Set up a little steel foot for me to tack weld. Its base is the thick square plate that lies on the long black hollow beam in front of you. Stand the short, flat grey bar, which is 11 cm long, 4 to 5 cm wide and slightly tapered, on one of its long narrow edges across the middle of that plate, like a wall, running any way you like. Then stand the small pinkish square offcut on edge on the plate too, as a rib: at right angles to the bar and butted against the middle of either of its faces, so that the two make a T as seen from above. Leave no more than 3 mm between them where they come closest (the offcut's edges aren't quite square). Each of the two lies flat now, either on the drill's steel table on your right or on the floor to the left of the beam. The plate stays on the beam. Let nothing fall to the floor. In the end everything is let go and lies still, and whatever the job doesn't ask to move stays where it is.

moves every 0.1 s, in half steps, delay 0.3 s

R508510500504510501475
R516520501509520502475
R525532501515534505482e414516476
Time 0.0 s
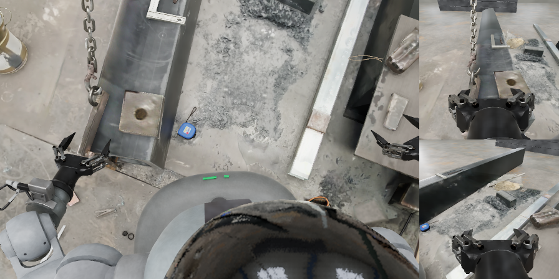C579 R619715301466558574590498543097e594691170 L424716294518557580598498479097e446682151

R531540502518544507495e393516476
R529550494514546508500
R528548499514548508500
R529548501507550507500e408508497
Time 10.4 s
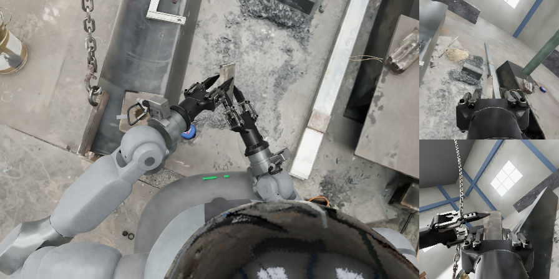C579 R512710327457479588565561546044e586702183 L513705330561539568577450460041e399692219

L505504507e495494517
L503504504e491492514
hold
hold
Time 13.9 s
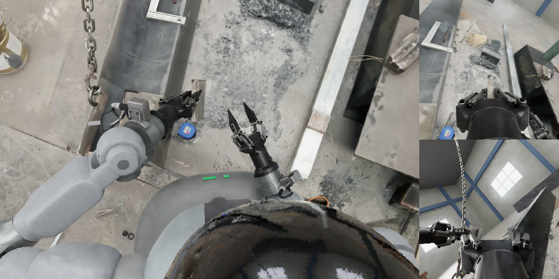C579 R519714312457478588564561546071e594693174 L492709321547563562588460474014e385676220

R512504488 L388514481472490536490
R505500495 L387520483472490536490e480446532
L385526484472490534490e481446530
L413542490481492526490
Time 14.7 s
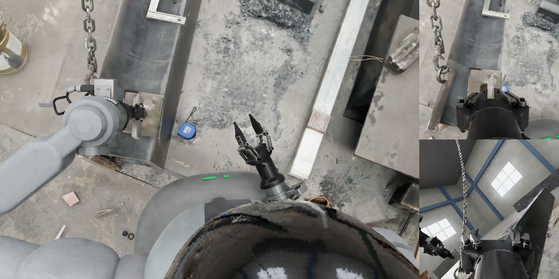C579 R522715305457478588564561547071e594689168 L452719311506593535600495495014e376657231

L490506502
L493498503
L493500503
L493500503
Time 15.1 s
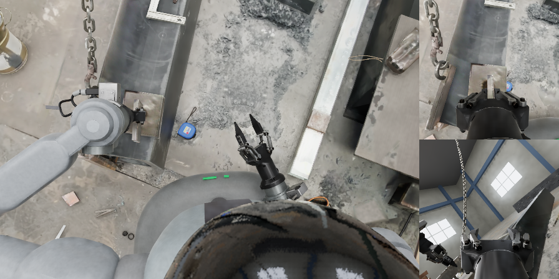C579 R522715305457478588564561546071e592689167 L451725311504594533600497496014e375655231

L493500503
L494500503
L496500503
hold
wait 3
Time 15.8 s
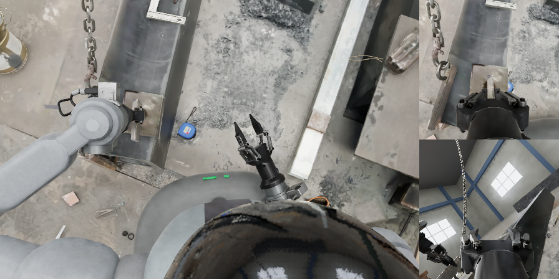C579 R522715305457478588564561546071e592689167 L450725311504594533600498496014e375656232

L499508518
L501516535
L499520539
L501514524e498484523
L503514516e494472520
L498516513
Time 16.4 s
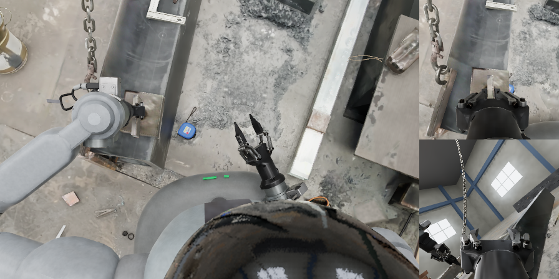C579 R522715305457478588564561546071e592689167 L450728316503594533600498496014e376657234

L498518509
L502514508
L501512506e496482511
L503512504e494476513
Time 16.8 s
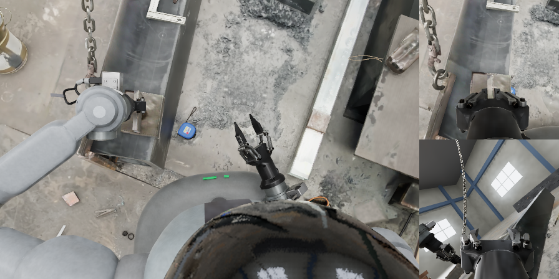C579 R522715305457478588564561546071e592689167 L450730319503594533600498496014e376655238

L499510506
L499510506
L501508506
L503504504e497486505
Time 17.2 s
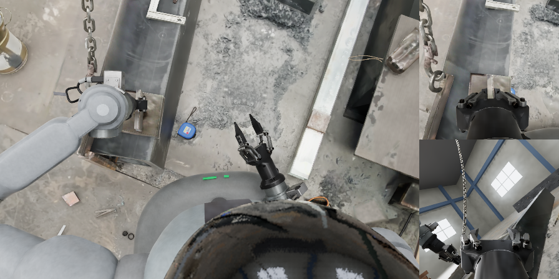C579 R522715305457478588564561546071e592689167 L450733320503594533600498496014e376653240

Le497484505
hold
hold
hold
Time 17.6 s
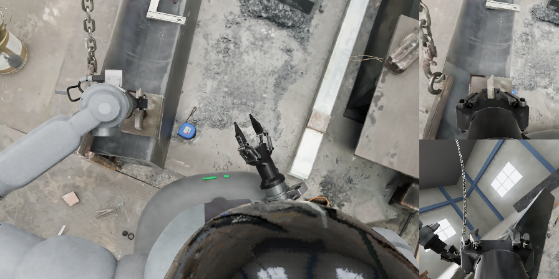C579 R522715305457478588564561546071e592689167 L450733321503594533600498496014e377653241

hold
L500502498500500498540
L500502498500500500540
L500502498500500500540
L502502498500500500534
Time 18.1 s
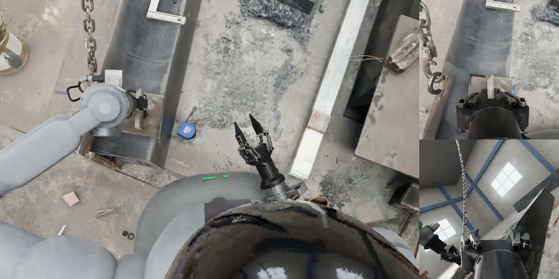C579 R522715305457478588564561546071e592689167 L450733321504594533600497496019e376652241

L502502498500500500521
L501502496500500500511
hold
hold
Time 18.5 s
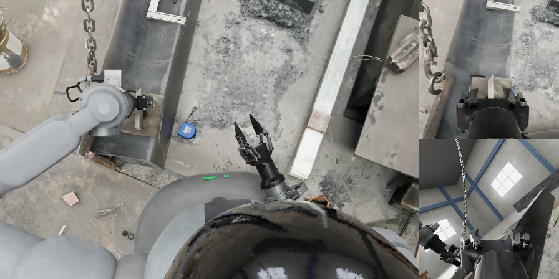C579 R522715305457478588564561546071e592689167 L450733322504594534600498496065e376652241

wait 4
L498472490
L497446482
L479418465506506499500
L463412444510510498500
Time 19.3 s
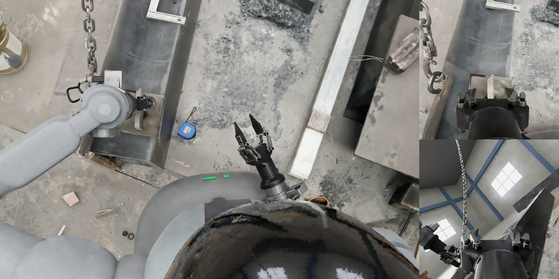C579 R522715305457478588564561546071e592689167 L450733319503595532600497497071e375649238

L437438427516512497500
L423468419520516496500
L406494406516518497500
L408502402516518497500
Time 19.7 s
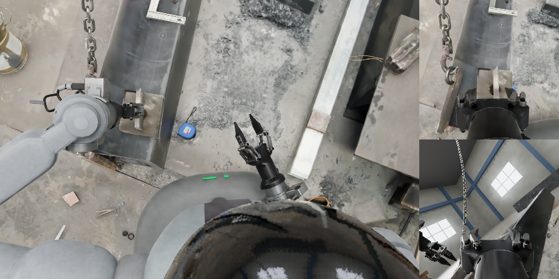C579 R522715305457478588564561546071e592689167 L444719312506593537600496492071e371636226

L401504401516516497500
L403506401513516495500
L396506406514514497500e570388460
L390506407516514497500e554416485
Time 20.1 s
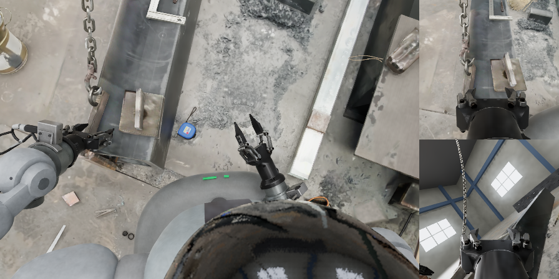C579 R522715305457478588564561546071e592689167 L426716296515585550597496478071e375602195

L390508405516514497500
L386508406516514499500
L385510410514514499500
L383512413515516501500
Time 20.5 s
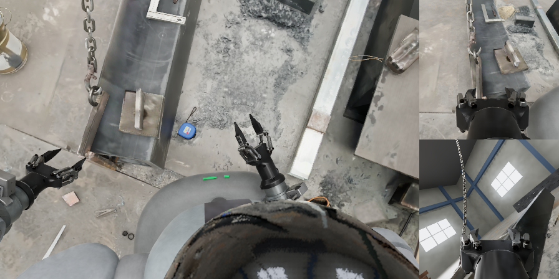C579 R522715305457478588564561546071e592689167 L407715276528576559593496462071e388581184

L387540424505524507500
L393566431494528513500
L410588458485532519500
L423602470478536525500e457566531
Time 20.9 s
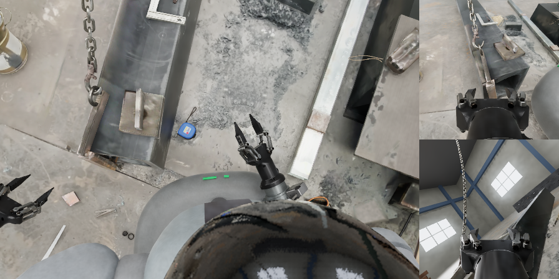C579 R522715305457478588564561546071e592689167 L387718258537570561586499449071e386584185

L438608486477536527500e458568537
L438606494477534527500
L451612497480532522500
L456618496483528520500
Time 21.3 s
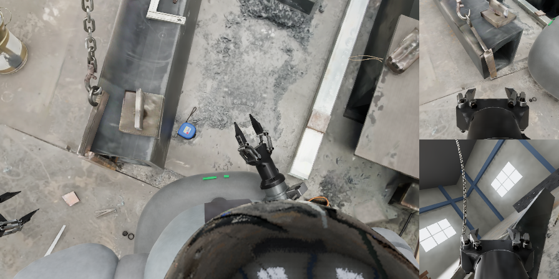C579 R522715305457478588564561546071e592689167 L374736250539582543572502431071e379595191

L471624496489520514500
L479626498492514510500
L487630494493510507500
L489628498497510505500
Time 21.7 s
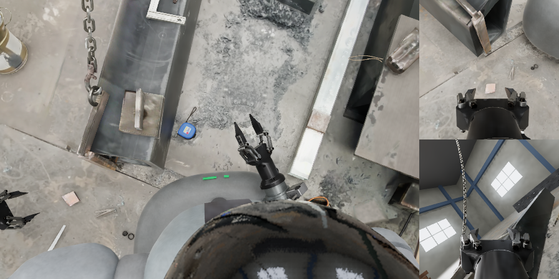C579 R522715305457478588564561546071e592689167 L366759249533591523555501416071e372610202

L491610494497508505500
L485592497497506505500
L485562499
L490544500e506542509
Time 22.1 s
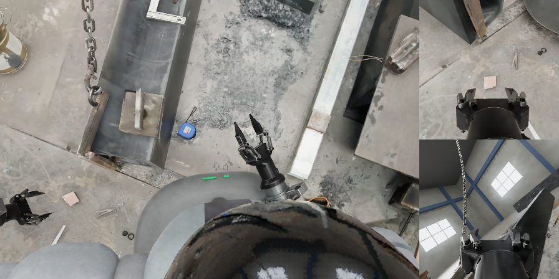C579 R522715305457478588564561546071e592689167 L366785248532593517547500412071e369629216

L487520498e503520495
L494506503
L495500507
L497500505
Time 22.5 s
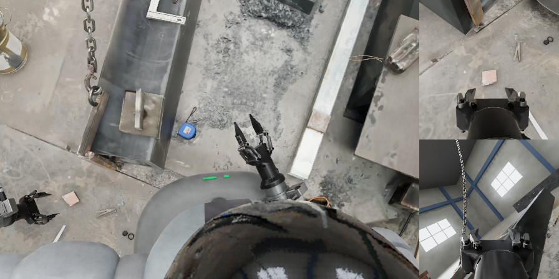C579 R522715305457478588564561546071e592689167 L364797247531594515545499411071e370640222

L496500503
L498500502
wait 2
L520518510500504502500
L538532517
L552534525502504498500
L530518519
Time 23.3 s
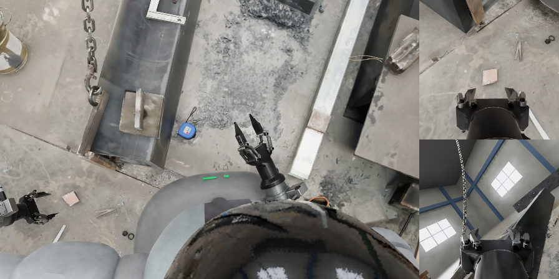C579 R522715305457478588564561546071e592689167 L363798247529595515545500411071e370642222

L514518511
L508522509
L511526506
L505520503
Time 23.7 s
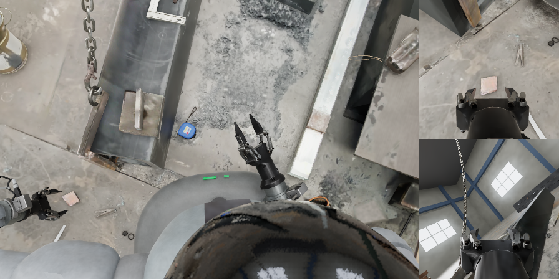C579 R522715305457478588564561546071e592689167 L370803251530594515543500410071e371646224

L502516502500502500500
L502514500
L502512498
L502512498
